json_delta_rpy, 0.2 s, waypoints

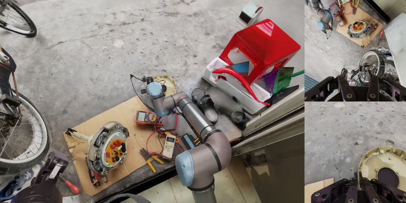R 888 -88 42, 47 -1 -88, -1 -100 1, 6. L 393 270 719, 62 26 -74, -64 72 -27, 57. Camera 302 50 1138, 41 -11 -91, -26 -97 0

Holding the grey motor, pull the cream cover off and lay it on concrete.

{"right": {"position": {"x": 1.9, "y": 8.1, "z": -1.1}, "rotation": {"roll": 0.1, "pitch": 0.3, "yaw": 0.1}, "grip": 0.00}, "left": {"position": {"x": 0.0, "y": 0.1, "z": 0.0}}}
